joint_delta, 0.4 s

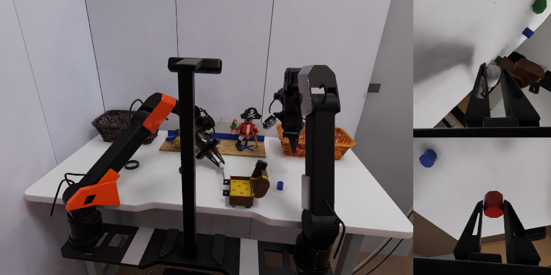R joints 9 111 -99 78 -10 -59, 301 -309 112, 2 -17 -98, 93 -37 8, 23. L joints -36 141 -116 54 -52 -39, 297 -51 33, -41 -71 -58, 17 -68 71, 15. Camera -556 -117 520, 90 13 -41, 14 -99 1

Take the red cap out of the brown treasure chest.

R469547581404499468477 L500500500500500500485
